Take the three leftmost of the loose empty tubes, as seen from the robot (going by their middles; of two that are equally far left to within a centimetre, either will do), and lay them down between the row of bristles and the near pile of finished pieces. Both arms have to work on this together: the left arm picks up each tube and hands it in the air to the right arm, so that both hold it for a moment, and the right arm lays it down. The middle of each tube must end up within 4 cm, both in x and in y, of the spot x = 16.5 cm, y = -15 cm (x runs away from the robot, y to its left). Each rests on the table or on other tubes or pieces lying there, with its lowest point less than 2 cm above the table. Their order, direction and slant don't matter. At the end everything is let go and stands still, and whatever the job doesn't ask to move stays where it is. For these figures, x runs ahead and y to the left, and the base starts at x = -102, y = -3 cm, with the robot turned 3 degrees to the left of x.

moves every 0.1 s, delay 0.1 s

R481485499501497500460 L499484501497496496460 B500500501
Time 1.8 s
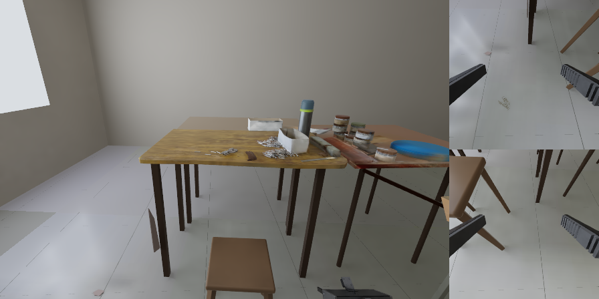C520 R597681384500566575600500500093e601642256 L401693372499566575600502500092e397644243 E500519

R467471496502494500460 L499470501494492491460
R461466495502493499460 L499465502493490490460
R462467495502493499460 L500465502493490490460
R461467496502493500463 L500464502493490490460
R461466496502493500476 L500463503493490490472
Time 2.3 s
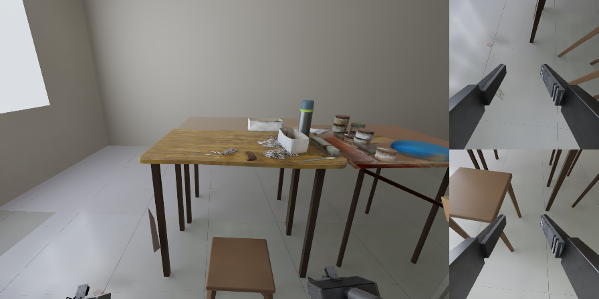C520 R578665383492563578599498512036e596642258 L400676373498574567598489516036e399643255 E500519

R461466496502493500489 L500463503493490491485
R461467496502493499500 L500463503494490491495
R460466497502493499500 L500462504494489491500
R461467497502493500500 L500464503493489492500
R461466496502493500500 L500463503493489492500
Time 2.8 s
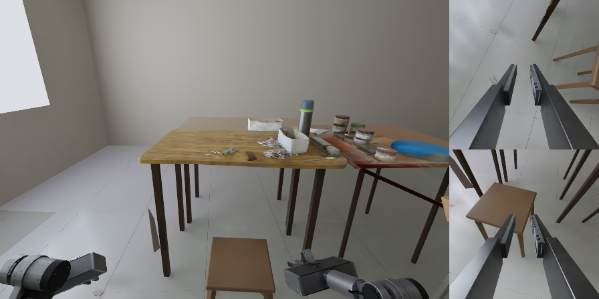C520 R555645381481559579596496526019e587639265 L399655374498582557590477537016e405635277 E500519

R461466496502493499500 L500463502493489492500
R461467497502493499500 L501463503494489493500
R461467497502493500500 L501463504494489493500
R459465497502492500500 L501462504493488493500
R460466497502492499500 L501462504493488493500
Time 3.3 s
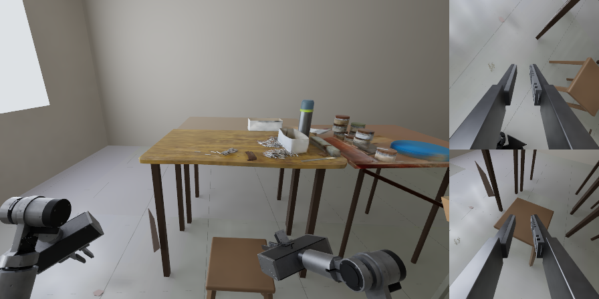C520 R532625380471555578592493539019e577633276 L398634376498589546576472559016e409619298 E500519

R459465497502493499500 L500462504493488494500
R459466497501493500500 L500462504493488494500
R459465496502493500500 L501461503494488494500
R459465496502493500500 L501461503494488495500
R460467497502492499500 L500463504493488495500
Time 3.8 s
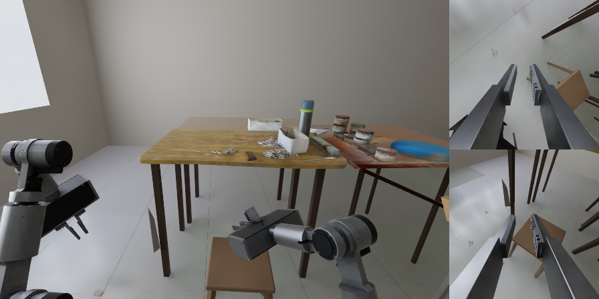C520 R509606378460552576585489552019e565622287 L397614378498594534557473578016e411596313 E500519

R459466497502492499500 L501462504493488495500
R459465497502493500500 L501461503494487496500
R460465497502493500500 L500462504494487497500
R459465497502492500500 L500462504493488497500
R459465497502492500500e477462497 L501464502497488497500
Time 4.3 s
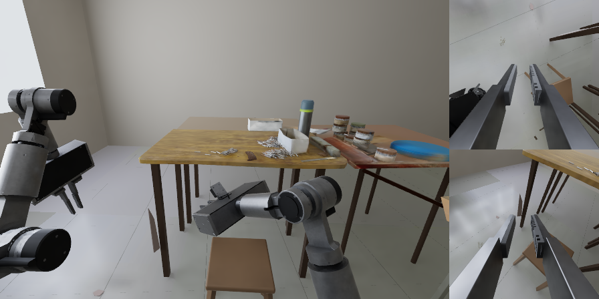C520 R486587376450549572576485563019e554607294 L397593380499598522533480592016e410570320 E500519

R479480499500496499500e484473490 L499479499495494498500e453467497
R478479499500496500500 L500481500497494498500e473471497
R484486501 L500485500497495499500
R496494500 L502493502495499499500
R484485499500497500500 L502484501498494498500
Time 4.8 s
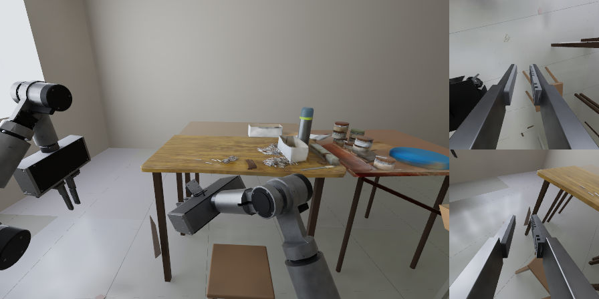C520 R472585375443547568569482570019e549602293 L395591379498599516518485597016e394563319 E500519

R484485500 L502483502496494498500
R477478499501496500500 L502480500499493499500
R484485500 L502483501498495499500
R496494500 L501493503494499499500
R484485500500497500500 L502483501498494499500
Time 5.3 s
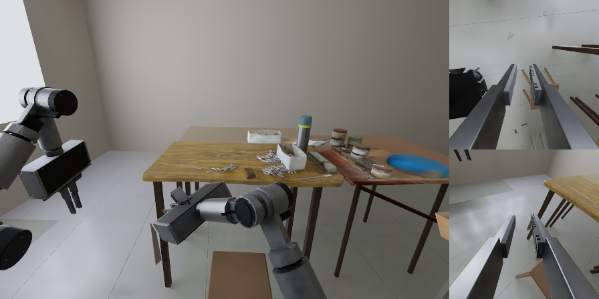C520 R459590376439546565564480574019e545604294 L392596380498599512507488599016e392565320 E500519

R485486500 L502484500497494499500
R496494501 L502493502494499499500
R484486500500497500500 L502484501498495499500
R485486500 L502484501498495499500
R497495501 L502494502494499499500
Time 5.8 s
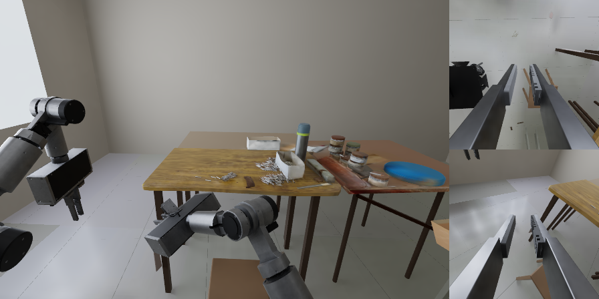C520 R455594374437545563561479576019e546602290 L395598381498600507499493600016e395562320 E500519

R484485500499498499500 L502483501498494499500
R485486500 L502484501498494499500
R497494501 L502494502494499499500
R502501501 L503498502496501499500
R503502502 L503499501
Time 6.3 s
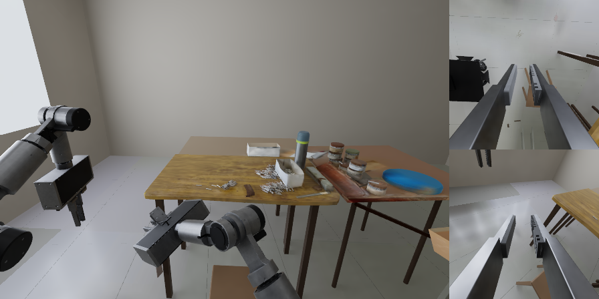C520 R448596371435545561558478578019e545600286 L394601379499600502493498600016e395558317 E500519

R503501502 L503500500e500504500
R503503502e499505501 L502502500e500508500
R501505501e499506500 L502503500e500508500
R501502500e500506501 L503503499e500508500
R501502500e500506501 L503503499e501509500
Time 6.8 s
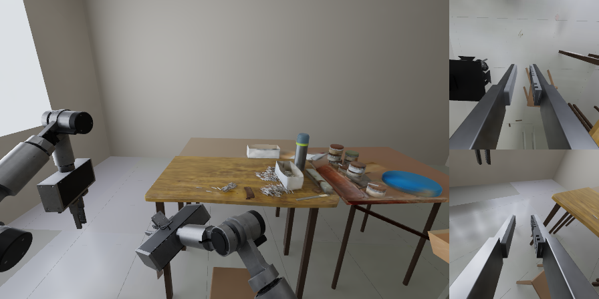C520 R448605373436546562559478577019e544606286 L394608382499600501495499600016e394563320 E500519

R500502500 L502502500e500508500
Le499507500
Re499504502 Le500507500
Re499504502 Le500507500
Re499504502 Le499507500
B505499499
B509498498
B514497497
